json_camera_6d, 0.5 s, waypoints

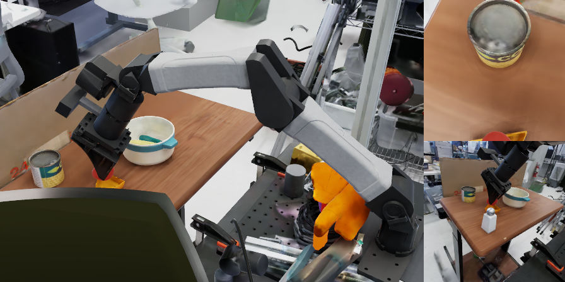R -218 61 1060, -53 66 53, 18 -52 83, 35. Camera 687, 0 -83 -56
{"arm": {"position": [-0.218, 0.061, 1.060], "rotation": [-0.827, -0.541, -0.154, 0.185, -0.520, 0.834], "gripper": 0.035}}

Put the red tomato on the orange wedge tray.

{"arm": {"position": [-0.216, 0.063, 1.064], "rotation": [-0.830, -0.538, -0.146, 0.198, -0.530, 0.825], "gripper": 0.024}}
